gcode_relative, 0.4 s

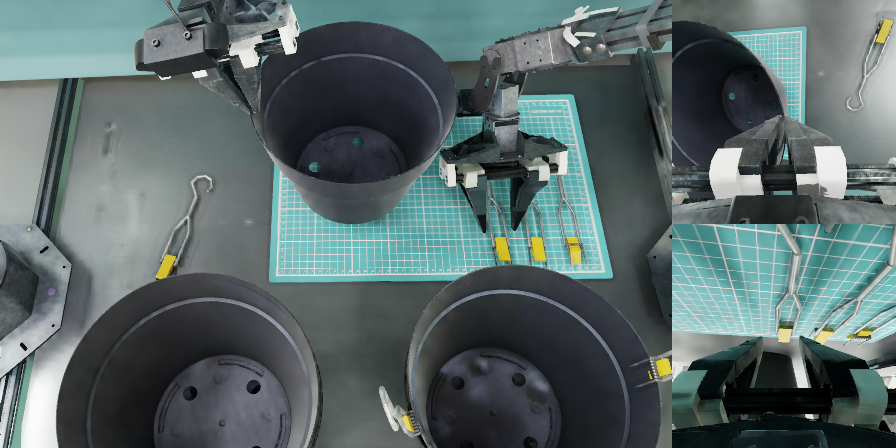R 94 -186 39, -62 -5 -79, 11 -99 -2, 38. L 165 119 205, -27 -23 -93, -1 97 -24, 1. Camera -275 16 767, 45 1 -89, -1 -100 -2

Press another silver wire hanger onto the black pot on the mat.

T1 G91 G1 X0.7 Y-1.0 Z-1.2 A-0.5 B0.5 C-0.6 S38.4
T2 G91 G1 X0.0 Y0.2 Z-12.2 A0.0 B0.0 C0.0 S0.0
